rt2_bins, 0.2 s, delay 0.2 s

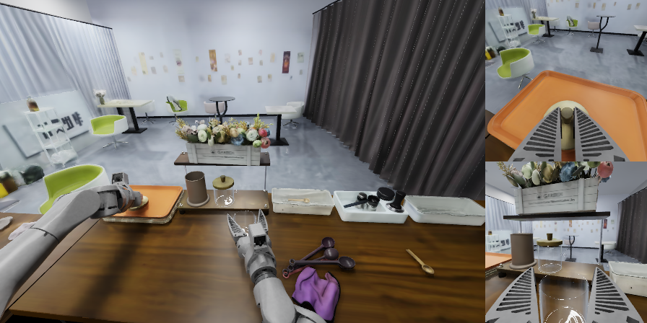R 595 24 109, 98 20 -5, 20 -98 0, 106. L 741 499 83, 77 27 -58, 33 -95 0, 22. Base. Camera 54 22 609, 89 1 -46, 0 -100 -2

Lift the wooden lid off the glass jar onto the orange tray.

0 128 128 129 128 128 128 27 128 128 127 128 128 128 221 128 128 128
